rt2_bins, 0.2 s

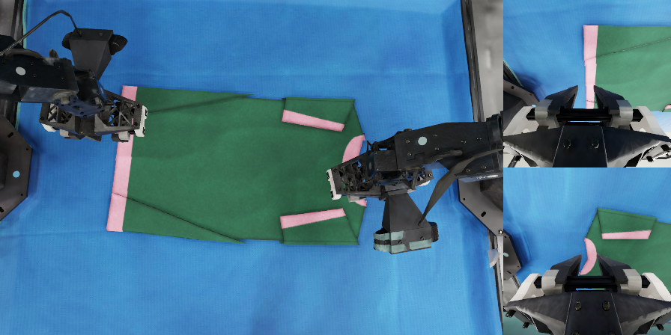R -19 -201 53, -3 0 -100, -16 99 0, 33. L 64 233 59, -2 -2 -100, -5 -100 2, 34. Camera -156 13 792, 22 -3 -98, 1 -100 3

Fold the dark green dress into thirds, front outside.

0 128 128 128 129 126 131 127 129 128 127 129 127 131 125
